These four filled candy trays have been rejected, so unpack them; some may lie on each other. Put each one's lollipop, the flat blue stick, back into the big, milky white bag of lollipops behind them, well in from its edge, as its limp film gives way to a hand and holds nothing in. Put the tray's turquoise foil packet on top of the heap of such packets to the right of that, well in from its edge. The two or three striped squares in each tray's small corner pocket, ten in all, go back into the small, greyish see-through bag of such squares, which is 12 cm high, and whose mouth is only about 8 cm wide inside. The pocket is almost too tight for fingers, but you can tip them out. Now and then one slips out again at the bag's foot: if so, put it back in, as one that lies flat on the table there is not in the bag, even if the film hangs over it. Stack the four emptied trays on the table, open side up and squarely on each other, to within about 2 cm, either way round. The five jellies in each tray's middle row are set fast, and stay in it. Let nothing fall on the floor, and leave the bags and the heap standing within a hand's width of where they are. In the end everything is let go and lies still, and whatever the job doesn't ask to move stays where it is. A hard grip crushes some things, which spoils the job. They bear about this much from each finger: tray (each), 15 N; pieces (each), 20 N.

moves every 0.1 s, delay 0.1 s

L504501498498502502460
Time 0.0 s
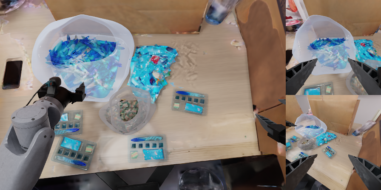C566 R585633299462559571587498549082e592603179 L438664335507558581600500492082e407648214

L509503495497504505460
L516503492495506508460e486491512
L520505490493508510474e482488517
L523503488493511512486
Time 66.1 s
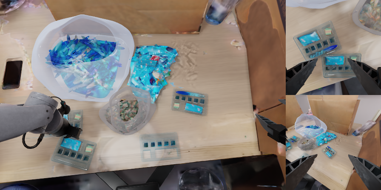C566 R585633299462559571587498549082e592603179 L429698296498600503595502470082e385582256

L500512489
L499507493499499499500
L499506494
L499507495499499500500
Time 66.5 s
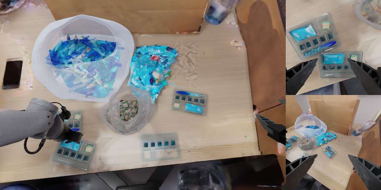C566 R585633299462559571587498549082e592603179 L429702293500600502596501472082e385584256

L500508494
L500507494
L499507494499499500500
L499506494
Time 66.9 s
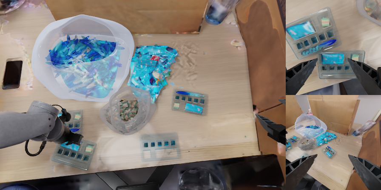C566 R585633299462559571587498549082e592603179 L429704291500600501596501473082e385585257

L500504496
L500502498
hold
hold
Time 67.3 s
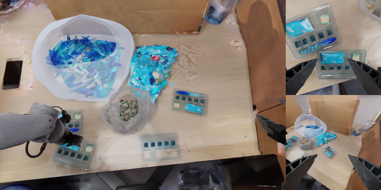C566 R585633299462559571587498549082e592603179 L429705290500600500596500473082e385585257

L500504499
L499506499
L499506499499499500500
L499507499
L500507499
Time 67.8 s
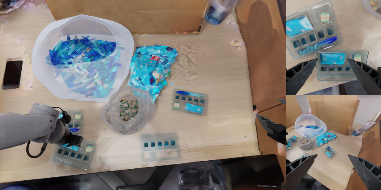C566 R585633299462559571587498549082e592603179 L428707290500600500597500474082e385586258

L500506499
L500504500
L500503500
L501503500
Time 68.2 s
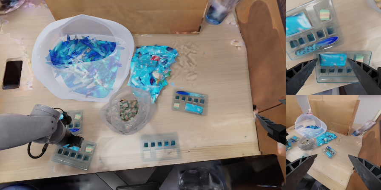C566 R585633299462559571587498549082e592603179 L428709290500600500597500474082e386587259

L501503500
L500503500
L500503500
L500503500
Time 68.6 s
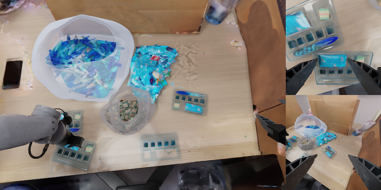C566 R585633299462559571587498549082e592603179 L428711290500600500597500474082e386588259

L500502500
L500500500
hold
L500499500
hold
L500500499500500500495
L500500499500500500495
L500500499500500500492
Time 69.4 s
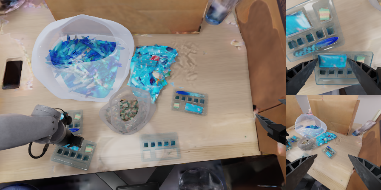C566 R585633299462559571587498549082e592603179 L428711290500600500597500474079e386588259

L500500499500500500492
L500500500500500500492
L500500500500500500492
L500500500500500500495
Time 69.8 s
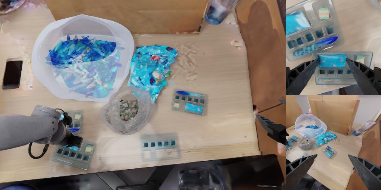C566 R585633299462559571587498549082e592603179 L428711290500600500597500474072e386588259

L500500500500500500495
L500500500500500500506
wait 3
L500493501
L501487501
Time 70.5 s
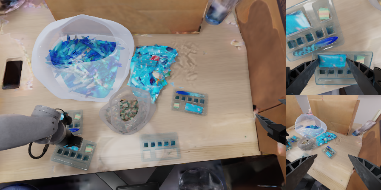C566 R585633299462559571587498549082e592603179 L428710290500600500597500474072e386587259

L505479505
L508474509502500499500
L511470514503501499500
L513469514502501499500
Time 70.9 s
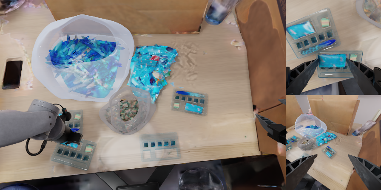C566 R585633299462559571587498549082e592603179 L430702292500600500597500474072e385584257

L514469517503501499500
L514469517503501499500e499492497
L515470517503501499500e501493499
L517472519504501499500
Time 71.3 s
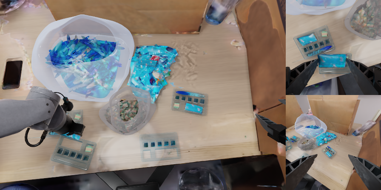C566 R585633299462559571587498549082e592603179 L435689298501600503596500474072e385579256

L519476522505501499500
L521479523505501498500
L522485525505502498500
L523489527505502499500
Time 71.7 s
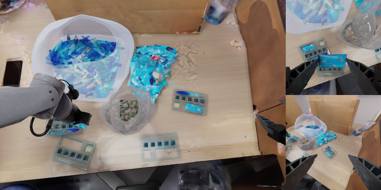C566 R585633299462559571587498549082e592603179 L443680306503600509596499473072e388576260

L525494526505501499500
L525497527506501498500
L524499526505502498500
L525500526505502498500
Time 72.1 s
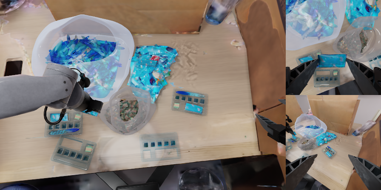C566 R585633299462559571587498549082e592603179 L453678317506598517596499471072e394575267

L526500527506501498500e514511517
L525500526506501498500e514512516
L526501525505501498500
L526501526505501498500
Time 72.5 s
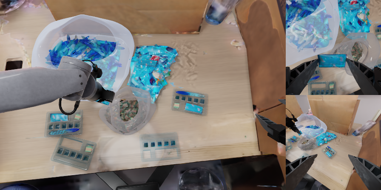C566 R585633299462559571587498549082e592603179 L463677328509596526595499470072e400578274

L526500527505502498500
L525500526505502498500
L526500526506501498500
L526501526505501498500e517515513
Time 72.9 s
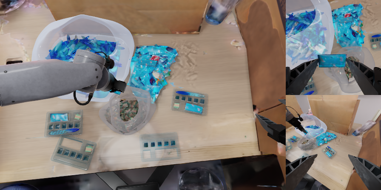C566 R585633299462559571587498549082e592603179 L474677339512594533595499468072e408581280

L526501525505501498500e517516512
L525502525505501498500
L526504525505502498500
L526506526505501498500
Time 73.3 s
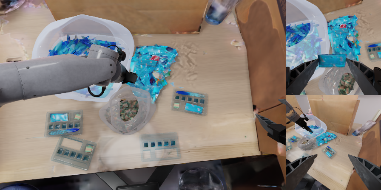C566 R585633299462559571587498549082e592603179 L484678350515590540594500466072e415585285

L525510524504501498500
L524512524504501498500
L522516523504500499500
L522519521504501499500e525525506
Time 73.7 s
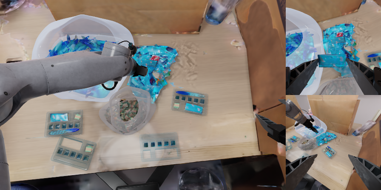C566 R585633299462559571587498549082e592603179 L493681360518587546594500465072e425591288

L521523518503501499500e525527504
L519525515502500498500
L513516509
L508514507
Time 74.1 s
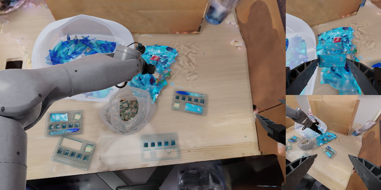C566 R585633299462559571587498549082e592603179 L501689368520584550593500464072e435600290

L507514508
L507516506501500500500
L506513505
L504508502
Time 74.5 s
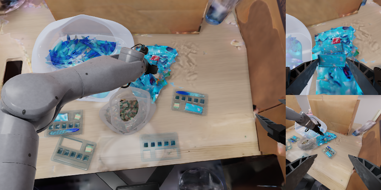C566 R585633299462559571587498549082e592603179 L504695371520583551593500464072e441604290

L503506502
L503507502
L503508502
L503507502
